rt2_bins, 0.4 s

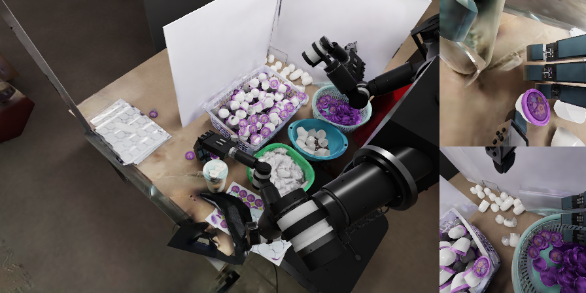R 347 -462 246, 79 2 -61, 61 -1 79, 114, tips -112 -40 144, -161 -173 131, -136 -196 131, -110 -214 123. L 506 224 33, -15 27 -95, 73 68 8, 26, tips -112 64 132, -110 114 130, -70 112 124, -50 133 118. Camera 53 681 1208, 35 -38 -86, -74 -68 0

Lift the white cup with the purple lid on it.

0 130 132 129 128 126 131 20 128 127 128 135 136 131 134 135 131 133 135 131 128 128 129 128 128 128 198 128 128 128 128 128 126 127 129 129 128 129 128
